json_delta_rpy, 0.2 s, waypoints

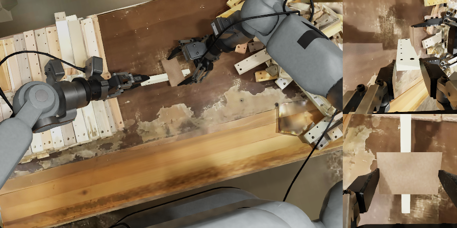R 428 -85 71, -7 69 -72, 99 11 1, 75. L 415 4 115, 8 -78 -62, 6 -62 78, 30. Camera 136 4 1257, 15 -4 -99, -26 -96 0

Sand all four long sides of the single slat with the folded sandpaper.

{"right": {"position": {"x": -8.9, "y": 43.4, "z": 31.9}, "rotation": {"roll": 0.5, "pitch": -0.1, "yaw": 0.7}, "grip": 0.34}, "left": {"rotation": {"roll": -0.1, "pitch": 0.0, "yaw": 0.0}, "grip": 0.00}}
